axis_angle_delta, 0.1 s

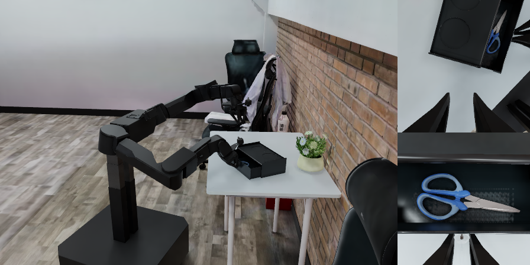R 640 80 34, 40 42 -82, 72 -69 0, 18. L 600 280 199, 33 -18 -93, -47 -88 0, 30. Base. Camera 1088 -1464 790, -36 87 -34, 92 39 0

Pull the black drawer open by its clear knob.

right position: -1.2 -1.3 0.0; rotation: 0.07 -0.51 0.86 0.1; gripper: 0.7
left position: 0.0 0.0 0.0; rotation: 0.90 0.37 -0.22 0.1; gripper: 3.1
base: 0.0 0.0 0.0
